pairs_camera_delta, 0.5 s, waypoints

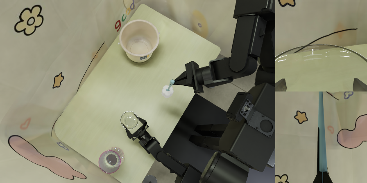R 128 -30 703, -83 20 52, 12 97 -19, 1. L -41 147 1003, -67 -73 16, 75 -65 13, 71. Camera 1167, 0 -19 -98

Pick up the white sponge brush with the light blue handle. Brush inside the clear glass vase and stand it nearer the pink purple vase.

R: position x=+0 y=+1 z=+0 rotation rx=-0.8 ry=+0.0 rz=+0.4 grip=-1 | L: position x=+0 y=+2 z=+8 rotation rx=+0.1 ry=-0.2 rz=+0.0 grip=-41
